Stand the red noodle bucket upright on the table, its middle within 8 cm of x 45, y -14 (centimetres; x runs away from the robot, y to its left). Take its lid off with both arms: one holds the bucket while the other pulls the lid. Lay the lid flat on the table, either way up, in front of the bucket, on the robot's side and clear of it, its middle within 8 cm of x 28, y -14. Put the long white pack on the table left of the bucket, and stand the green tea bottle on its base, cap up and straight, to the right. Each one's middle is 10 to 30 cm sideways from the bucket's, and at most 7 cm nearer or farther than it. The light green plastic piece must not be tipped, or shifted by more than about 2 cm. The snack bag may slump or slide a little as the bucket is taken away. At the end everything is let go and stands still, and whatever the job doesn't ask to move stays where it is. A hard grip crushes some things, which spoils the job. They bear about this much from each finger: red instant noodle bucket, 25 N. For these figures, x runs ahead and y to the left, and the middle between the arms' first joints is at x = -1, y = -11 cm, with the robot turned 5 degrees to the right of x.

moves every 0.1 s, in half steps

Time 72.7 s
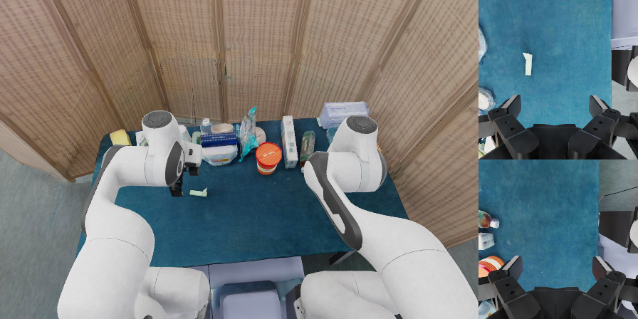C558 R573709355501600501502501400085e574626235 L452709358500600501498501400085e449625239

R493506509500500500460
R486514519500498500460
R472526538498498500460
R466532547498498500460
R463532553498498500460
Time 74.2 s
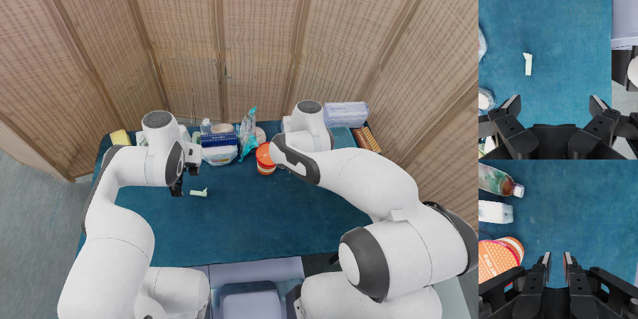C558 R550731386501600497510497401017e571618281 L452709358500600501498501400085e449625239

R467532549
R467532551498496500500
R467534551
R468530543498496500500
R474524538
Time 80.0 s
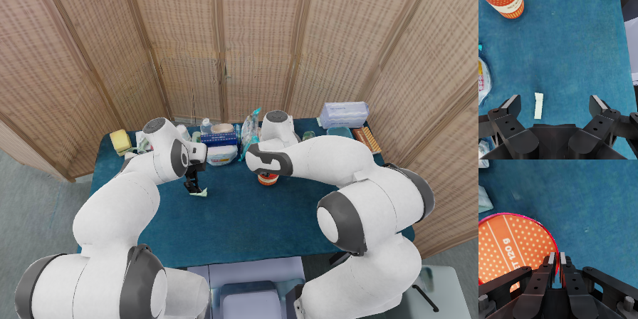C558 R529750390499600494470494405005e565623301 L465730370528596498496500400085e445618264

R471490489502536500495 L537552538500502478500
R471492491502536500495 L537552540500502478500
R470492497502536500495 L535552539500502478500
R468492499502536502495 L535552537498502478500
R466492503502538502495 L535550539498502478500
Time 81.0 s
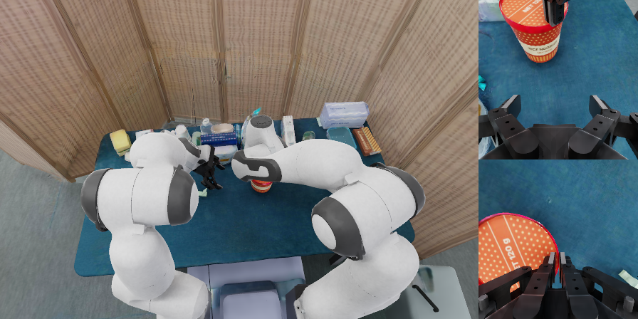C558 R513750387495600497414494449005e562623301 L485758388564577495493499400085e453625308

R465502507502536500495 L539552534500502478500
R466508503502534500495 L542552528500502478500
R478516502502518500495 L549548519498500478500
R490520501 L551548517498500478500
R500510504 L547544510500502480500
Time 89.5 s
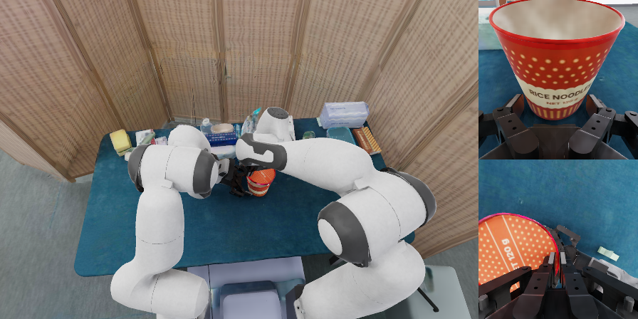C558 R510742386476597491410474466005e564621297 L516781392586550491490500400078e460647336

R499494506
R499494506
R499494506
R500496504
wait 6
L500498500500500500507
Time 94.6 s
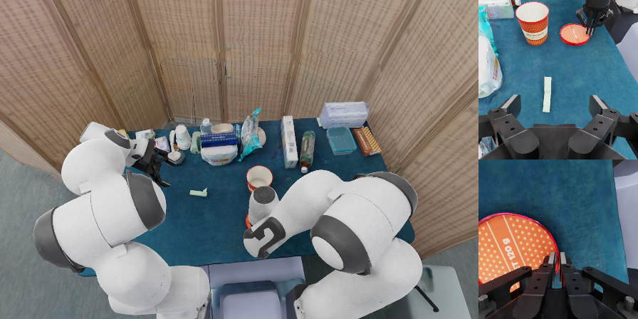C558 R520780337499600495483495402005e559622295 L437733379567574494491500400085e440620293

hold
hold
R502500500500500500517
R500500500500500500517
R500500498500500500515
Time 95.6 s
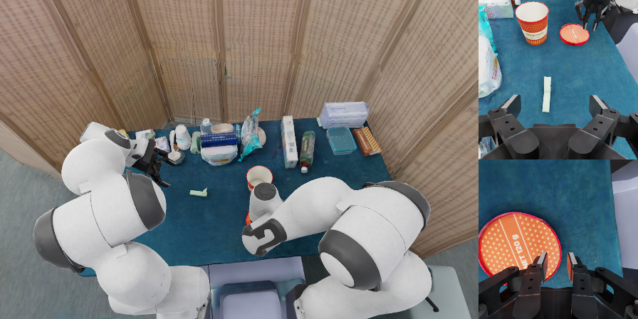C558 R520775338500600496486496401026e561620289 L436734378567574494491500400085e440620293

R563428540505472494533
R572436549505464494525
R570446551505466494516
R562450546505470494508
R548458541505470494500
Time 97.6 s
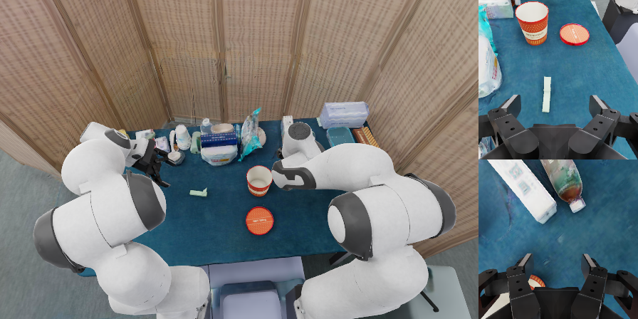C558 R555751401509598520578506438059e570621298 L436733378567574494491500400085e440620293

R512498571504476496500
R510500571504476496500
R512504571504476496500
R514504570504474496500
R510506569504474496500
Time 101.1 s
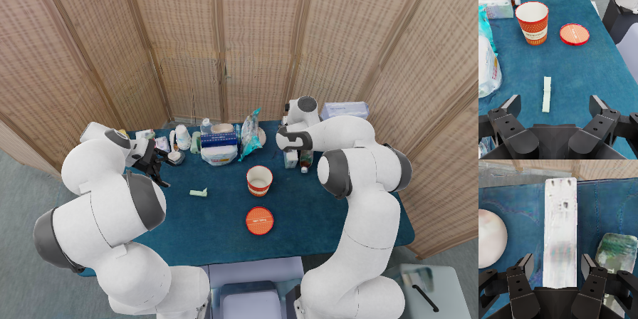C558 R561762453499594534600500501059e577646334 L436733378567574494491500400085e440620293

R503518492
R505530492
R502534496
R502530498
R500514500
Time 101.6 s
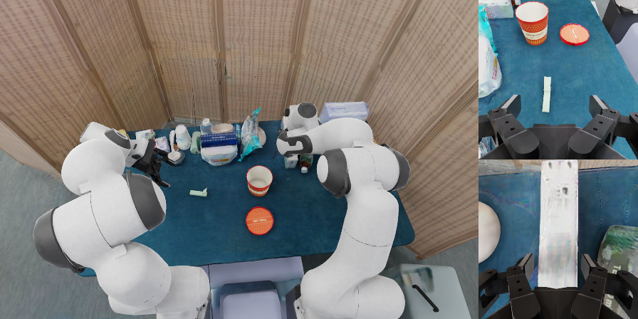C558 R561768451499594533600501502059e577648336 L436733378567574494491500400085e440620293

R500510502
R502512502
R502518502
R500518502
R500516502
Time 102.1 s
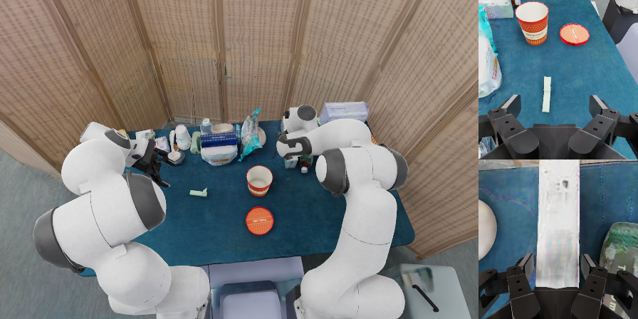C558 R561772451499594533600501502059e577649337 L436733378567574494491500400085e440620293

R500514502
R500508502502502498460
R500504504502502498460
R500500504502502498460
R502502502500500500460
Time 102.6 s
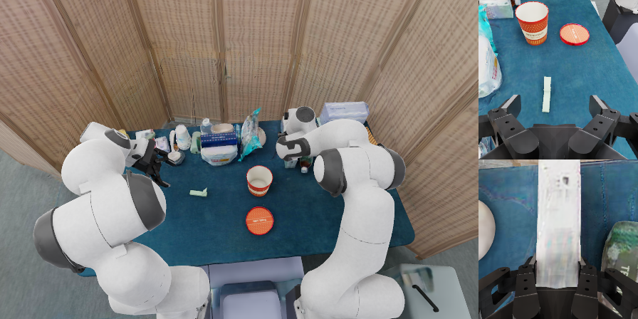C558 R561773451500594534600500501040e576650338 L436733378567574494491500400085e440620293

R502502500500500500460
R502504500500500500461
R502504500500500500461
R502504500500500500461
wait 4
R500484498
R500464498
R498434476
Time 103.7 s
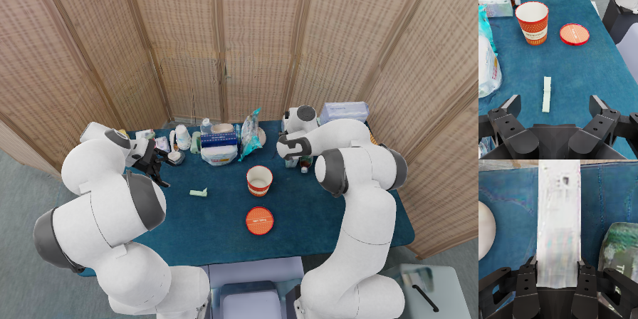C558 R562771451500594534600500501039e576649337 L436733378567574494491500400085e440620293

R496414455
R494432433
R494460431500498500490
R494478431
R494472433502496502490
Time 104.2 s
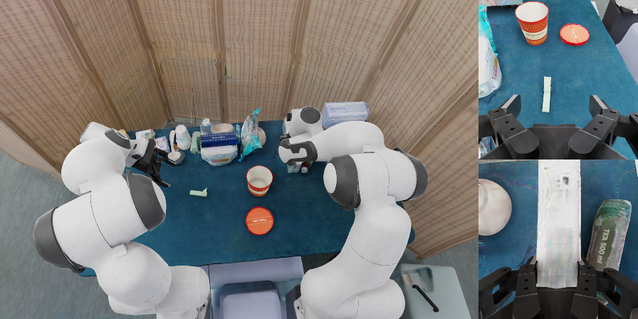C558 R561759437500594533600500502039e576635324 L436733378567574494491500400085e440620293

R496464431
R496464431
R494470431
R492470431502498500490
R494468431
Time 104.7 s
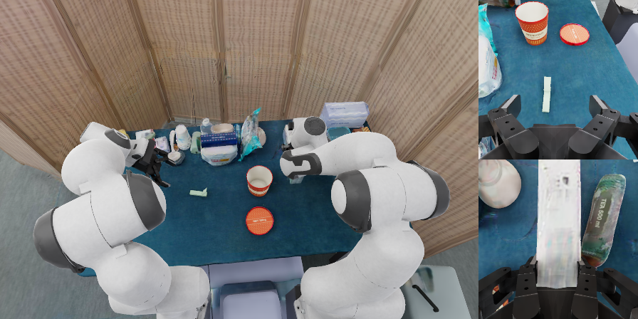C558 R560752419499594533600500504038e575626309 L436733378567574494491500400085e440620293

R496468433502498500490
R494468433
R494468433502498500490
R488470431
R484470432500498500490
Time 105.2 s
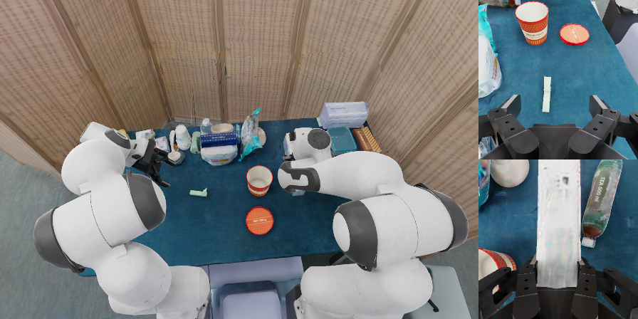C558 R559745402498594534600500506038e571619291 L436733378567574494491500400085e440620293

R472472437
R465472441500498500490
R455476448
R448482451
R437484464
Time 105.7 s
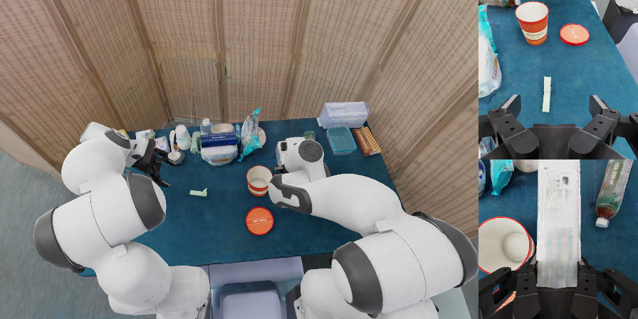C558 R547740387498594534600499508038e567617274 L436733378567574494491500400085e440620293

R434486472
R431490482
R431494488
R428494493
R428496495
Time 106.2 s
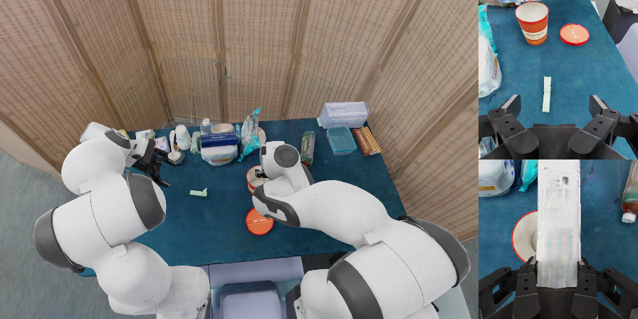C558 R531739382498594534600500508038e564618271 L436733378567574494491500400085e440620293

R430496496
R430496496
R430496496
R430496498
R430496498
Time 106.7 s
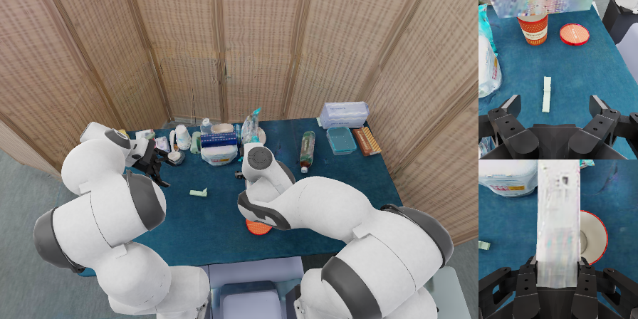C558 R511738380497594534600500508038e561618276 L436733378567574494491500400085e440620293

R430496496
R430498496
R430498496
R432510498
R436522498
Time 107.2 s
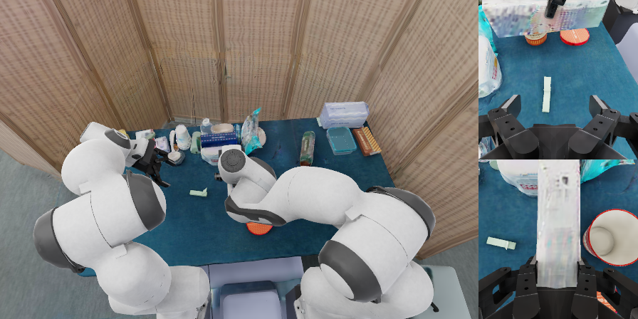C558 R493740378498594533600500508038e560620286 L436733378567574494491500400085e440620293

R454546502
R467558505
R483566508
R487566507
R491562507
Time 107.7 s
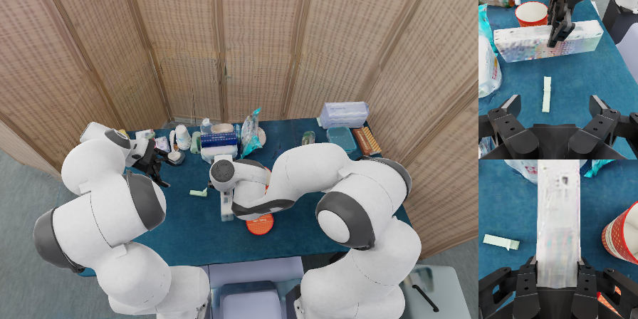C558 R487755378498594533600500508038e563625307 L436733378567574494491500400085e440620293

R491558507
R493538507
R493528507
R495522506
R494528503
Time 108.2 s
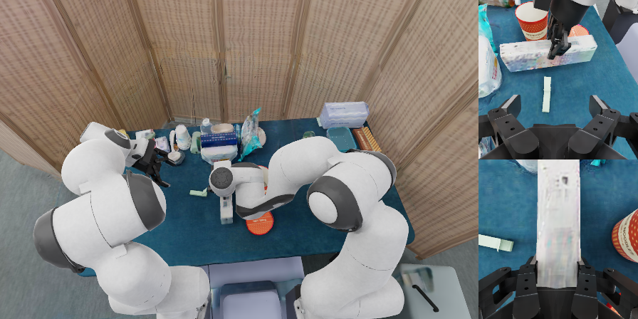C558 R486766379498594533600499507038e561631316 L436733378567574494491500400085e440620293

R496524504
R495514506
R498508504
R498510502
R498512504
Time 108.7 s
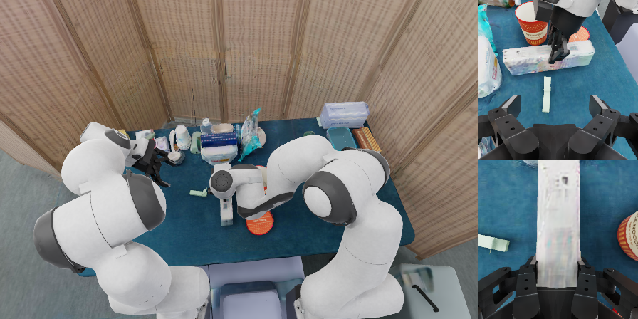C558 R485771379498594533600499507038e560634320 L436733378567574494491500400085e440620293

R498512504
R496510504
R498504502
hold
hold
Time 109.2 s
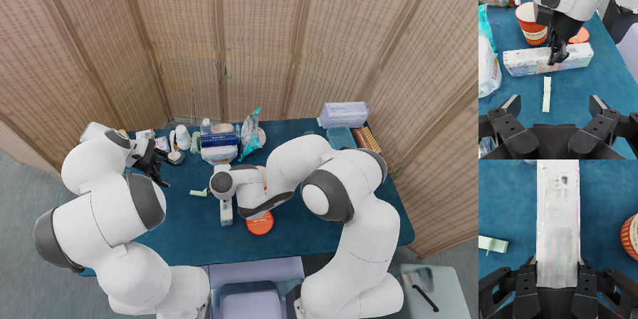C558 R485773380498594534600499507039e559635322 L436733378567574494491500400085e440620293

hold
R500502500500498500527
R500500500500498500527
R500500500500500500527
R498498500502500502520
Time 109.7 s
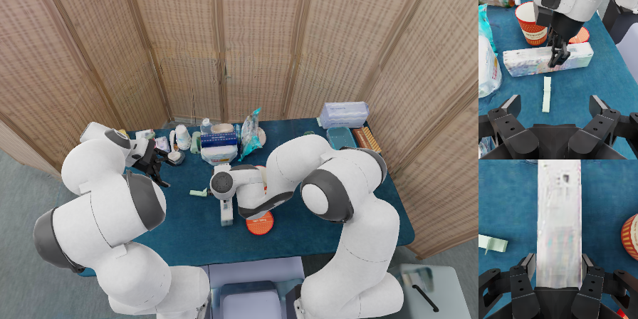C558 R485773379498594533600500508059e560635321 L436733378567574494491500400085e440620293

R498474502502500500512
R500454502
R502416500
R504398496
R524400502
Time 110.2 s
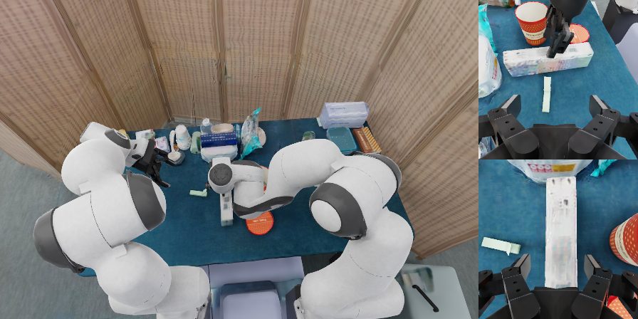C558 R485757380497594535600500508066e561628311 L436733378567574494491500400085e440620293

R541414508500504500500
R561454512498506500519
R565478512500504500519
R567498512500504500515
R567496516500504500507
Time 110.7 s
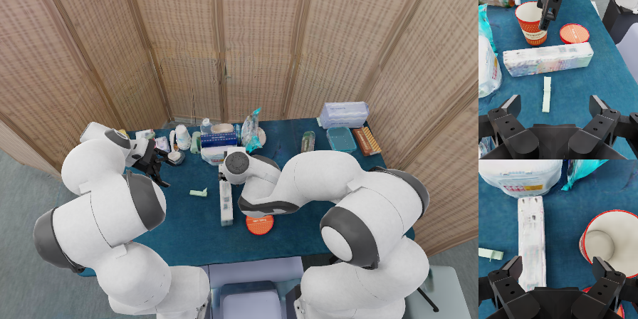C558 R498748384499594535600500504085e564622297 L436733378567574494491500400085e440620293

R569496518500504500500
R567496518500504500500
R569496516502506500500
R569496516
R565496516502504500500
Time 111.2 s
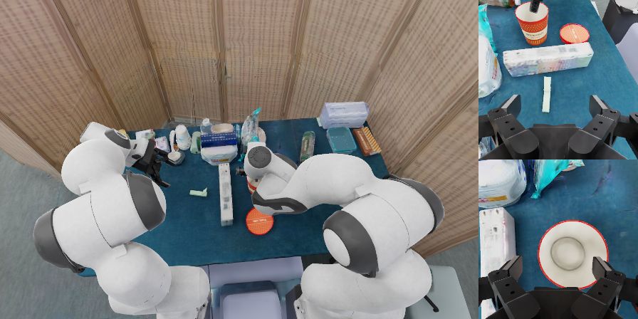C558 R516748389500594535600500499085e565620293 L436733378567574494491500400085e440620293

R567498516500506500500
R569498518
R566496520502504500500
R564496522502506500500
R564500524502506498500
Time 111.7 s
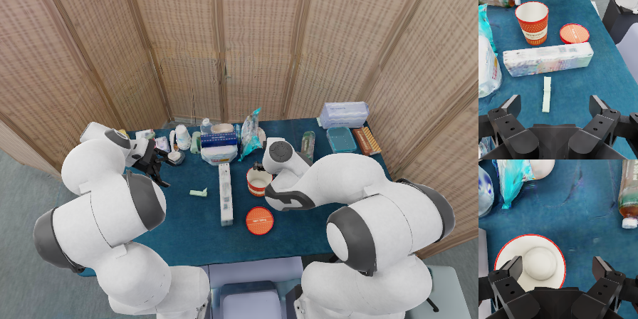C558 R535748395502594535600500493085e568620292 L436733378567574494491500400085e440620293

R562500528500504498500
R559504534500504500500
R559506540500506500500
R556506541502504500500
R552508543502504500500
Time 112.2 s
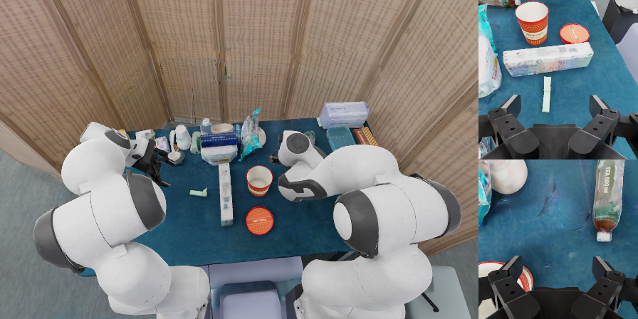C558 R550750404504593536599500488085e573621298 L436733378567574494491500400085e440620293

R550508545502506500500
R548508549
R545510552500506500500
R543510552
R543510552500504498500
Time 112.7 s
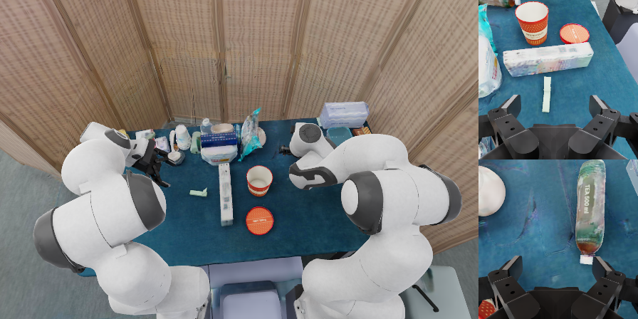C558 R562753416505593536599500484085e580626308 L436733378567574494491500400085e440620293

R545510552502506498500
R545510552502506498500
R543518552500506500500
R544522548500506500500
R526512528
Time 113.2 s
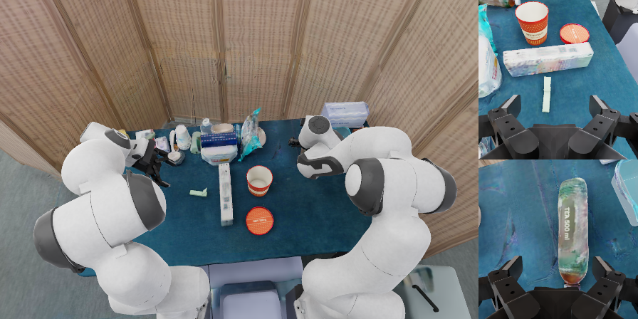C558 R574758428507593536598500478085e586632318 L436733378567574494491500400085e440620293

R520514520
R516516518500502498500
R528524523
R516516518
R509508511502502500500
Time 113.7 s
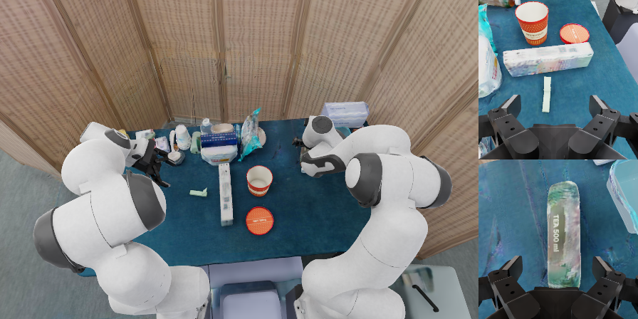C558 R579763432509593535597500477085e588636323 L436733378567574494491500400085e440620293

R507506507
R513512509
R511512509502502500500
R507506509
R505504509
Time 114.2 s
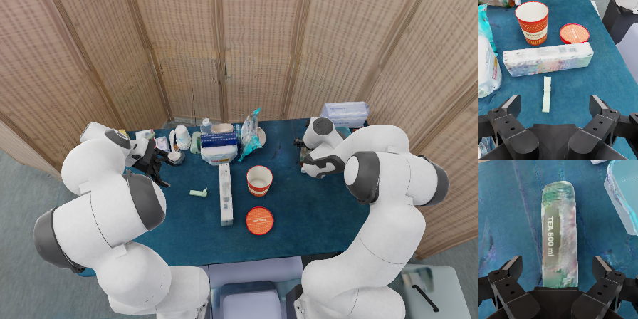C558 R581766433509593536597500476085e589638325 L436733378567574494491500400085e440620293

R507506509
R509508509502502500500
R506502505
R500496502
R498492502
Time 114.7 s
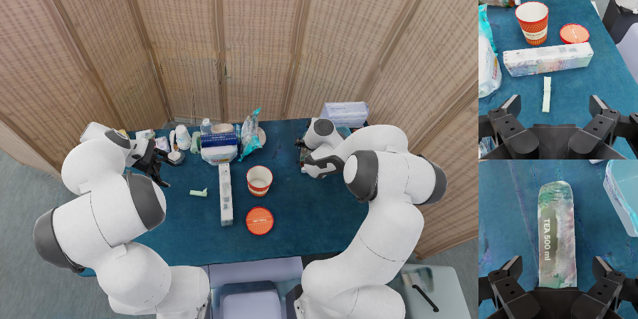C558 R582768434509593536597500475085e589639326 L436733378567574494491500400085e440620293

R500494502
R500494502
R500494500
R500494500
R500494500
R500494500
R500494500
R500496500
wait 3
R501510506498498500500
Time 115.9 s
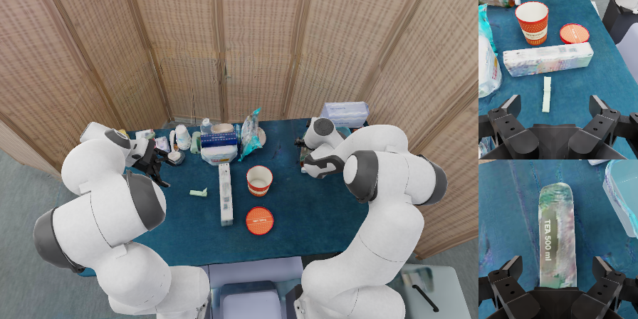C558 R582767434509593536597500475085e589640327 L436733378567574494491500400085e440620293

R503520510498494500500
R502534518500494500500
R502536520
R502532518502498500500
R501516512
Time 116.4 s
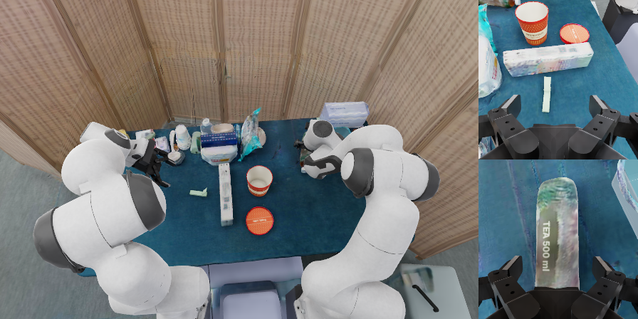C558 R583775438508593536598500478085e590645331 L436733378567574494491500400085e440620293

R501512508
R501512506
R499518508
R499516510
R501512510
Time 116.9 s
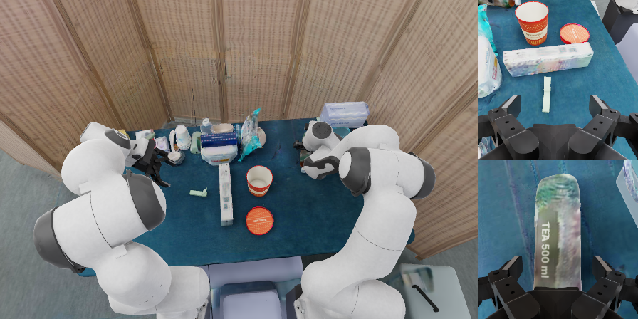C558 R583778439508593536598500478085e590647334 L436733378567574494491500400085e440620293

R503512510
R501512508
R499508506500498500460
R500502502500498500460
R500500502500500500460
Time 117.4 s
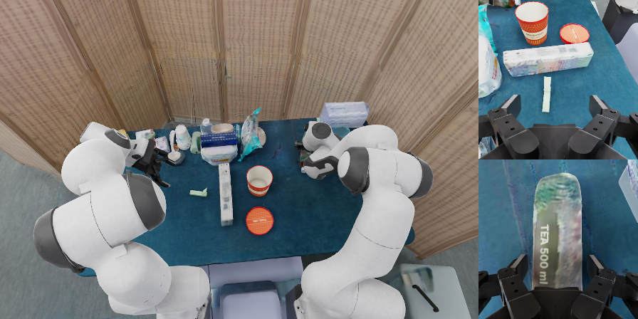C558 R583780440508593536598499479068e590649335 L436733378567574494491500400085e440620293

R500502502500500502460
R500502502500500502460
R500502500500500500460
R500502500500500500460
R500502500500500500460
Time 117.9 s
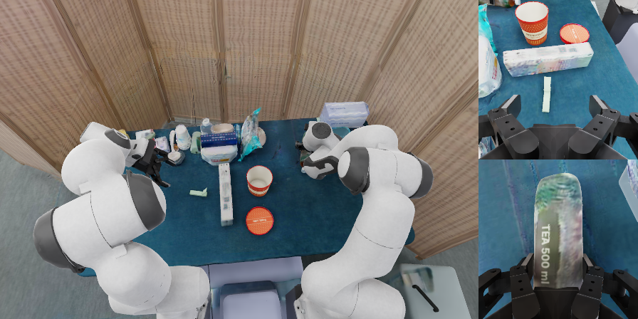C558 R583779440508593536598500479054e591649335 L436733378567574494491500400085e440620293

hold
hold
R500484500496502502490
R500468500493502505490
R499438492483506510490
R495418486476508516490
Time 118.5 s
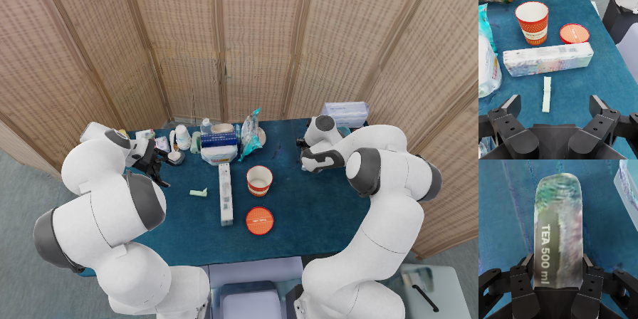C558 R583775439506595531597502475054e594647332 L436733378567574494491500400085e440620293

R491428469468508519490
R483448464468510521490
R484466460468510521490
R485464464470510519490
R485458466470510521490
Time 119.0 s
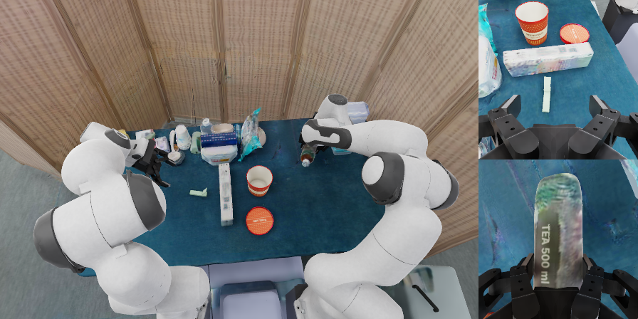C558 R580763429491600503593509464054e599642325 L436733378567574494491500400085e440620293

R485460463470510521490
R485466463468510521490
R487470465470512521490
R485474466470512521490
R487474467470512521490
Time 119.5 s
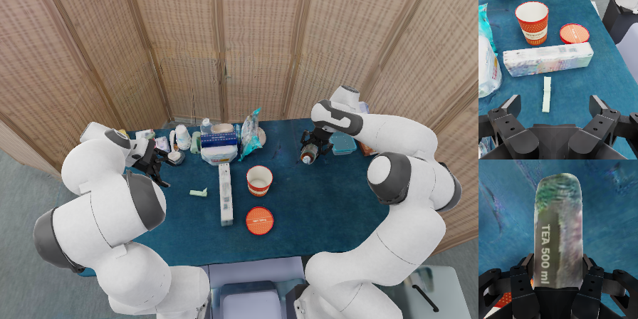C558 R577756418470592475585513449054e603644326 L436733378567574494491500400085e440620293

R485478464468510521490
R483480468468512521490
R487484467470512521490
R489484467470512521490
R489486467470512521490
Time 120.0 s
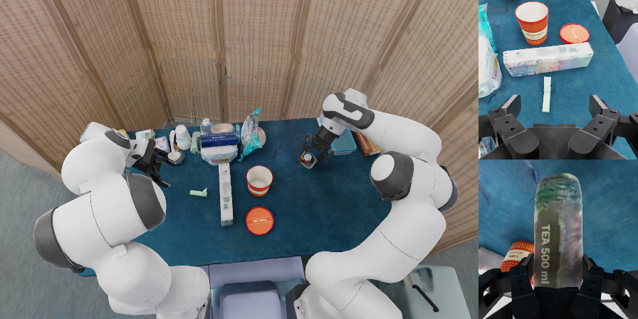C558 R574754409453577457577511437054e608651329 L436733378567574494491500400085e440620293

R487490469468510521490
R485492470468512521490
R487492469468512521490
R489490469470512521490
R489488469470512521490
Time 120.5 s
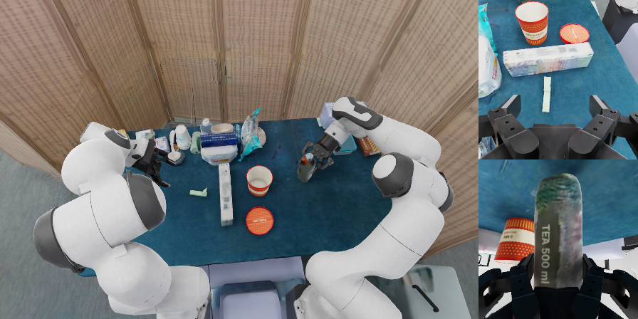C558 R571754398435550443567503426054e614661333 L436733378567574494491500400085e440620293

R491488485483508512490
R495498491489504509490
R494500495491502507490
R493506491489504509490
R498508496493504507490
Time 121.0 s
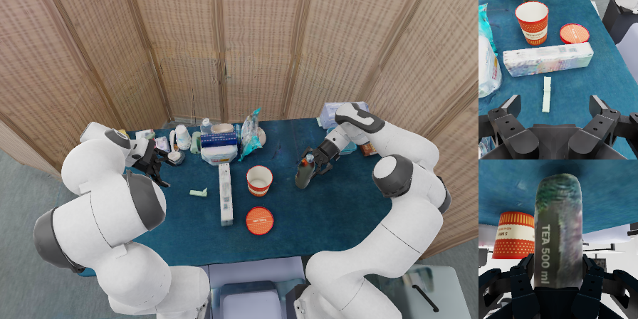C558 R569757395429538441564499423054e616666334 L436733378567574494491500400085e440620293

R498500500
R498500502
R498506502
R498510502
R498510502
